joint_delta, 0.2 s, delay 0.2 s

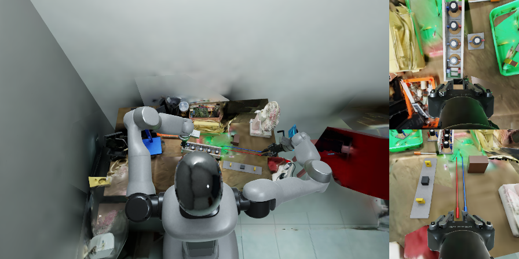R joints -24 26 -44 53 29 19 -62, 417 -458 35, 14 55 -82, 97 -25 0, 20. L joints 142 86 -60 -85 -68 29 24, 488 60 107, 13 4 -99, -96 25 -11, 25. Camera -193 9 1502, 49 -1 -87, -6 -100 -2

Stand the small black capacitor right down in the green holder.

L522512491535532505522475
